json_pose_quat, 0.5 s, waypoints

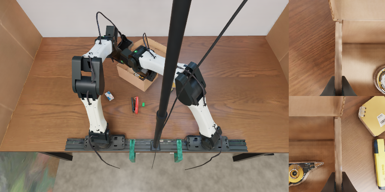R 342 18 136, 37 -34 -86, -60 -80 5, 6. L 453 168 126, 36 -31 -88, -59 -80 4, 6. Camera -182 41 890, 46 2 -89, 1 -100 -2
{"right": {"position": [0.342, 0.018, 0.136], "rotation": [0.106, 0.918, -0.299, 0.238], "gripper": 0.006}, "left": {"position": [0.453, 0.168, 0.126], "rotation": [0.096, 0.923, -0.297, 0.226], "gripper": 0.006}}

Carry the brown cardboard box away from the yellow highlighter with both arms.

{"right": {"position": [0.347, 0.020, 0.158], "rotation": [0.094, 0.913, -0.302, 0.257], "gripper": 0.000}, "left": {"position": [0.457, 0.168, 0.157], "rotation": [0.091, 0.917, -0.296, 0.252], "gripper": 0.000}}
